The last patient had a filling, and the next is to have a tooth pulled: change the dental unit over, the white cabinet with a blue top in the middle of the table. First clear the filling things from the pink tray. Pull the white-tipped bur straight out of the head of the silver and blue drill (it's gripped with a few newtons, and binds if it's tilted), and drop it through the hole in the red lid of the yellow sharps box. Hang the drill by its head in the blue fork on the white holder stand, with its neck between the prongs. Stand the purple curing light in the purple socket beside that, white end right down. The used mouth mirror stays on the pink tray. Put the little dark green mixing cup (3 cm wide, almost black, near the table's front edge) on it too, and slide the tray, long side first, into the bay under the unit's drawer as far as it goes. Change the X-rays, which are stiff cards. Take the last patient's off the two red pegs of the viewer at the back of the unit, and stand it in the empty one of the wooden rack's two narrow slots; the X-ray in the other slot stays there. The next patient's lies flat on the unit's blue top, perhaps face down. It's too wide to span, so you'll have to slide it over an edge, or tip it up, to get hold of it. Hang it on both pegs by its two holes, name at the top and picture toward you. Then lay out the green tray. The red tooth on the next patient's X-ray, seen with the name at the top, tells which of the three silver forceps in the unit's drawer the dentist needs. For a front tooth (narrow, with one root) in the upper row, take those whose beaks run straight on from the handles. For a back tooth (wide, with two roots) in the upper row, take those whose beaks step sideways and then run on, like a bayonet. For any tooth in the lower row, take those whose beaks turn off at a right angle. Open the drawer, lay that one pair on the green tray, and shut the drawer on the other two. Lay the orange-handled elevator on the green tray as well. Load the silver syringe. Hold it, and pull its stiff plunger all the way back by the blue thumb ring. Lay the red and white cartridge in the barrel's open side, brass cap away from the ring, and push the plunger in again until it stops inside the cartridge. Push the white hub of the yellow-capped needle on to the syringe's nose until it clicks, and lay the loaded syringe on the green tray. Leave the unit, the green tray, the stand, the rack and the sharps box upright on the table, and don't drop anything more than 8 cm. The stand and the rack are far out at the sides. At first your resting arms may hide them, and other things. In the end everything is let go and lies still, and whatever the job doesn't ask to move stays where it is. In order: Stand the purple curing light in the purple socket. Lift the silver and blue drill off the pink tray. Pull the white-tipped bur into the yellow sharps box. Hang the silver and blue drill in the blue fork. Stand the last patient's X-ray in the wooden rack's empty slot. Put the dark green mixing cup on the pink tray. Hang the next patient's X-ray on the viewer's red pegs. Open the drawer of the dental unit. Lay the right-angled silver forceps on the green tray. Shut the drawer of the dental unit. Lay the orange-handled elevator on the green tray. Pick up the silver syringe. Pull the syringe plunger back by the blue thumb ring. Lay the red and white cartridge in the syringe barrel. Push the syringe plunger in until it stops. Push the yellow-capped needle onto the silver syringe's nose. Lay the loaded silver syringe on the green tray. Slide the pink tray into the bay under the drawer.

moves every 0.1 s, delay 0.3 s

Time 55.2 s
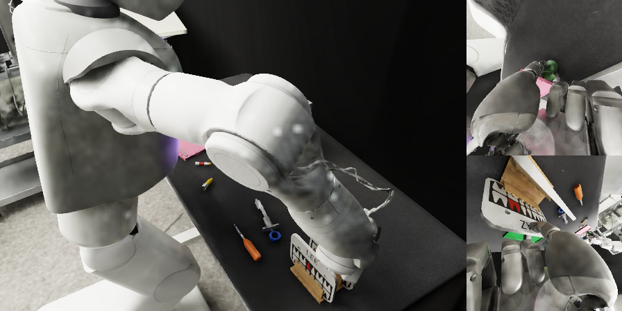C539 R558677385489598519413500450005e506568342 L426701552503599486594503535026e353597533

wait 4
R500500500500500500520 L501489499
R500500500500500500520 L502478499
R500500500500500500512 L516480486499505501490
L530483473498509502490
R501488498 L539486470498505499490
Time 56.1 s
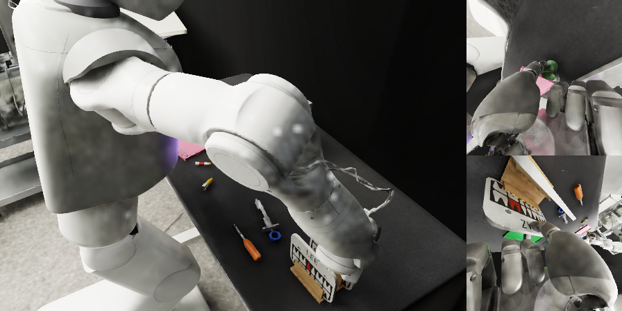C539 R558677385489598519413500450013e506568342 L427697552503599486593502535026e353595534

R502476496 L541492466
R503472516505501502500 L542497464499499498490e507530493
R501472535510502504500 L541500464499498498490e511532493
R495484547517505506500 L537499468501499499490
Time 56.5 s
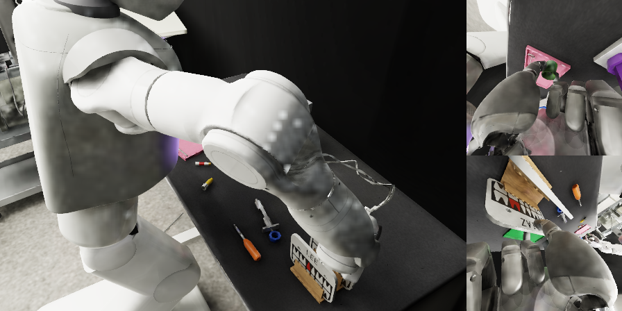C539 R558674384488598519413499450019e505566342 L440691540501599483596504528026e355595536

R491494555522509507500 L532499471502500500490
R483500554524513510505 L524499479502501500490
R480501553525516511505 L517499486e513507504
R475504549522520516500 L508500493e509497508
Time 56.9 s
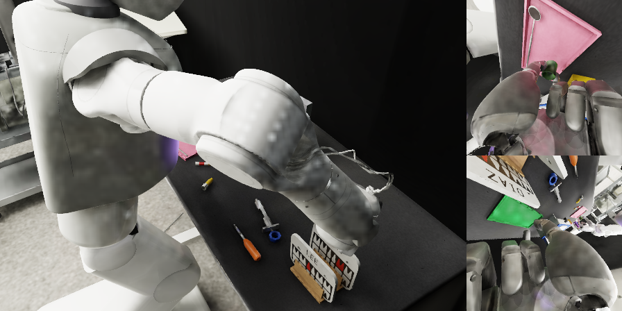C539 R557665401484591539410503456019e503566340 L456691525502599483596503529026e359608533

R473506548520522521500 L503498501
R475511542518523525500
R474516536516523529500
R476519530515523530500e505529511
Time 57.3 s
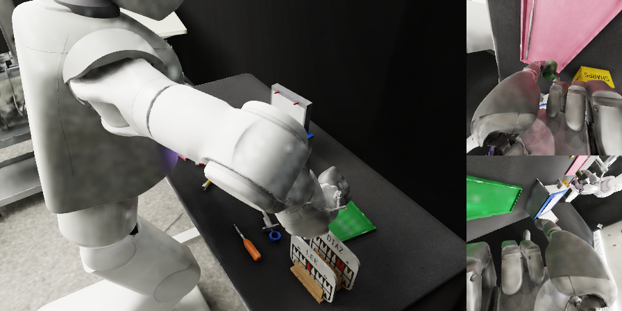C539 R549664425484565574402494484023e506576341 L462691520502599485596503529026e363612533

R478520525515523530500e501533508 Le504493507
R479521520514523531500 Le505492508
R481519520515522531500 L501499503
R482517519515522531500
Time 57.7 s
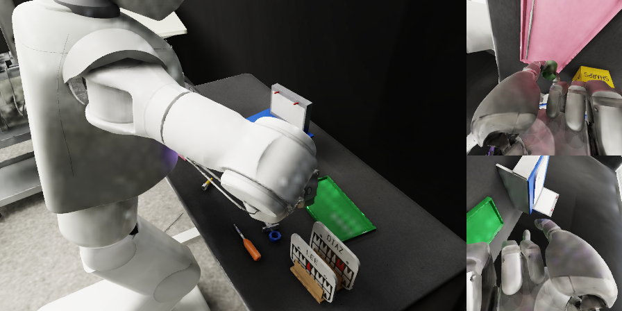C539 R540670440493538592413453513023e510587348 L462691519501599484596503529026e363611533

R482516518515522531500e490533504
R485513515515520528500e487532500
R485515510513519526500
R489509509511515521500
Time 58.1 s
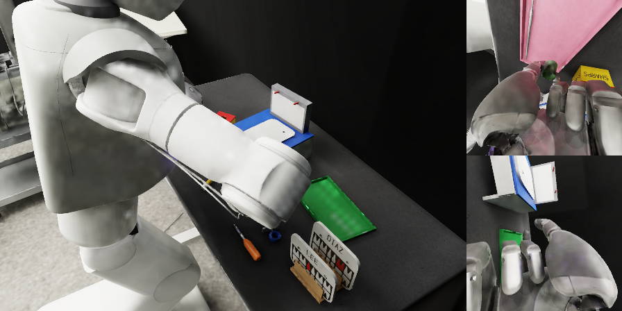C539 R533677447512519597447418523023e510598352 L462691520502599485596503529026e364610534

R491506508510512517500 Le504494506
R494504505507509512500e489514498 Le504494506
R494504503504505508500 L501498502
R497502502502502504500
